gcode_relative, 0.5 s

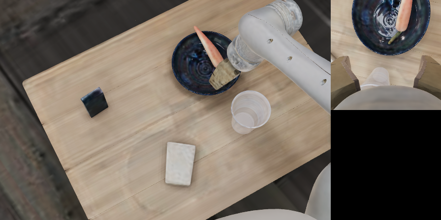R 523 -352 139, 10 11 -99, 26 -96 -8, 105. Camera 178 14 1238, 28 -14 -95, -45 -89 0

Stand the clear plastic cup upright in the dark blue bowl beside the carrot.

G91 G1 X-99.2 Y4.7 Z22.4 A-5.9 B5.5 C0.9 S106.0
